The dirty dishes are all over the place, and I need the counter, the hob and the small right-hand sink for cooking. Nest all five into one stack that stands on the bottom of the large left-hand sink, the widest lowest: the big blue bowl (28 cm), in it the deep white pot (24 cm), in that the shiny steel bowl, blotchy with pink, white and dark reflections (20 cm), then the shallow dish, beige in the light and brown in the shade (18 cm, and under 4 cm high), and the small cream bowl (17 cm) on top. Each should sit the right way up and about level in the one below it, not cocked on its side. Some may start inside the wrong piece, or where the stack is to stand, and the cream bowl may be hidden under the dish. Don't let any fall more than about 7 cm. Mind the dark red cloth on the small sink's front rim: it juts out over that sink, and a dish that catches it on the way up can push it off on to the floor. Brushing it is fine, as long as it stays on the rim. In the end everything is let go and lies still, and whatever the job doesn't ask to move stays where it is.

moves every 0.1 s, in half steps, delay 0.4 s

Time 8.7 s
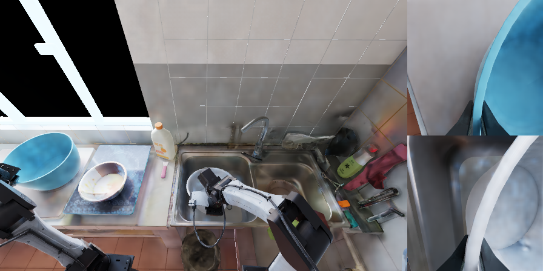C547 R505688322482598513504488599009 L304664334466590525524482596006

R488364579562502507492
R486374581562502509492
R483378586564500510492
R482378590567500512492
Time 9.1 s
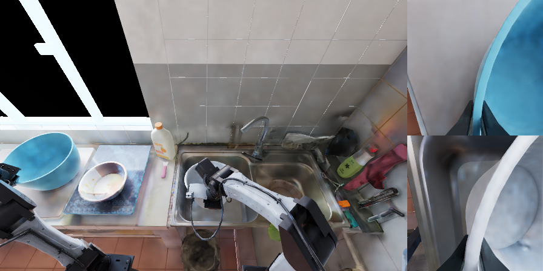C547 R504678322483598512505489599009 L304664334466590525524482596006

R478378592567500514492
R478376592569500514492
R480382590567500514492
R485396583560502511492
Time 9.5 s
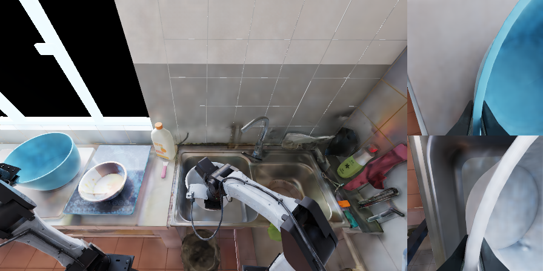C547 R506677320486599509505491600009 L304664334466591525524482596006

R489422575552502508492
R492452566541504504492
R492476554531504501492
R491486546523504503492
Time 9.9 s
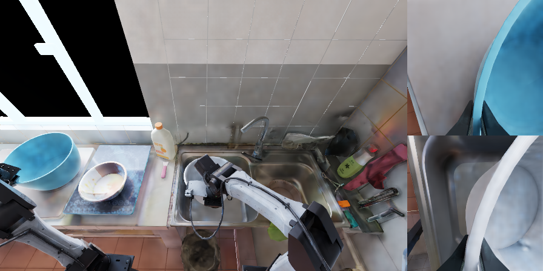C547 R504670323482597518504482598009 L304664334466591525524482596006

R488488538519504503492
R485488535517502505492
R485490531515502506492
R486492524511502506492
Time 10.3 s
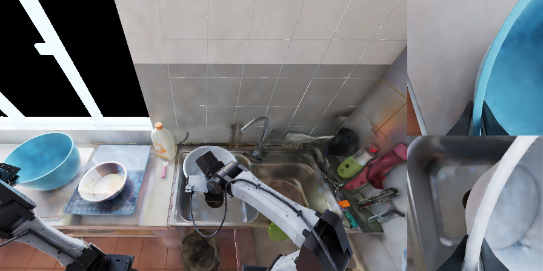C547 R505664327482594530504471596009 L304664334466591525524482596006

R487494518509500507492
R491498509505500503492
R495502505
R498502502
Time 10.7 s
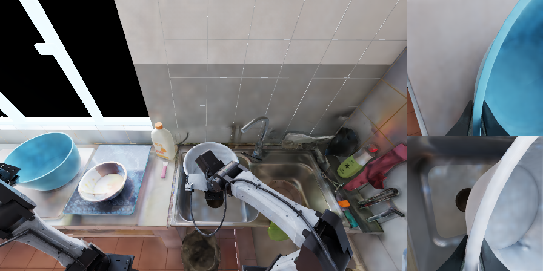C547 R504663330482592535505466594009 L304664334466591525524482596006

R498504502
R498504502
R498504502
R498502502
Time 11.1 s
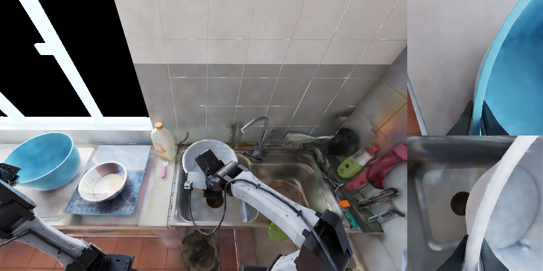C547 R503662331481591537506463593009 L304664334466591525523482596006

R498502502
R498502502
R498502502
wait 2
R507502495500504500492 L498492500
R518500487498508500492 L498484500
R544496469498516500492 L504462501
R571494449496526501492 L510438500500502502494
R605486431494536501492 L527402502503506504494
R624476426492546499492 L543380503503510504494
R640480438491550497492 L571362503503516504494
R650492446491552493492 L596348503503522504494
R655512458490548489492 L623346497503528504494
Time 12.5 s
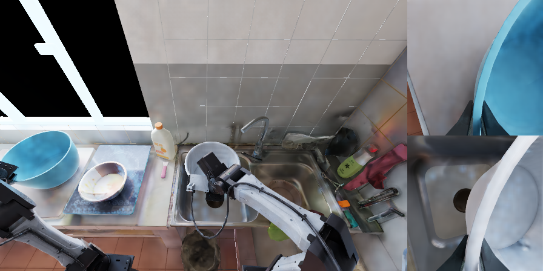C547 R507663328482591537508464593009 L304660335466590526524482595006

R654524462488544488492 L644342490503534504494
R654530472488538488492 L669356482504540501494
R651532483490530489492 L687376477504544499494
R645530494493522491492 L702412473502546498494
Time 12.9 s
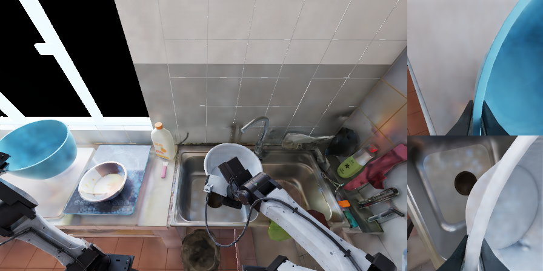C547 R524657322486590542529463588009 L309644338465589529529481594006

R636528501495516497492 L708440472499548496494
R623524511496510501492 L710470470499546496494
R613520523501506506492 L704492470497544494494
R594518534503502508492 L694504472495540497494
